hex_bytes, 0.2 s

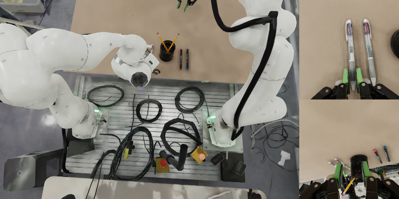R 179 837 723, -22 88 -42, 88 0 -47, 32. L -28 961 461, 3 79 61, 100 0 -6, 10. Camera 983, 0 97 24, 100 0 0

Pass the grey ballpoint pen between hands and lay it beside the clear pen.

8008008008008008009B07F1802809800800800F87
